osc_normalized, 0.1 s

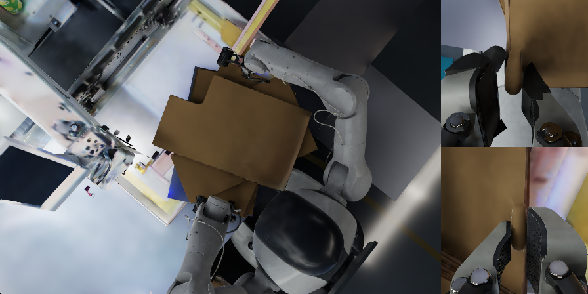R 506 -367 79, 13 4 -99, 29 -96 0, 9. L 198 100 74, -26 -7 -96, 29 -96 0, 9. Camera 349 -16 1540, 3 -4 -100, -77 -64 0

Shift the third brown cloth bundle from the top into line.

[-0.004, 0.009, 0.112, 0.000, 0.000, 0.000, 1.00, 0.003, -0.006, 0.112, 0.000, 0.000, 0.000, 1.00]
